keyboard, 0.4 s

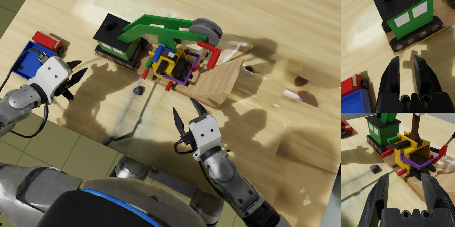R 32 592 143, -43 24 87, 89 -2 45, 42. L -223 623 253, 55 47 69, 66 26 -70, 19. Camera 712, 0 98 21, 100 0 0

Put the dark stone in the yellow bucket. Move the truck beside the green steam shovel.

R> a40 f32 w21 k5 q2 l3 L> a40 f11 w10 k6 q8 l4
